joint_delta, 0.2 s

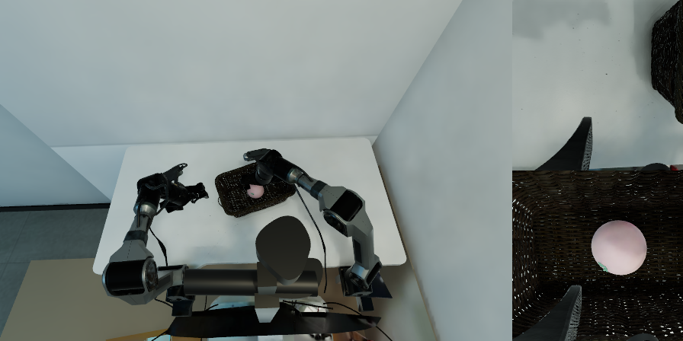R joints 46 115 -99 -4 64 32, 332 17 148, 21 13 -97, 27 -96 -7, 99. L joints 2 71 -53 -18 64 -8, 248 260 182, 22 -28 -93, 26 -91 33, 99. Camera -162 22 1044, 52 1 -85, -2 -100 -2

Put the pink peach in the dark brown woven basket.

R508392572502519503501 L500500500500500500501
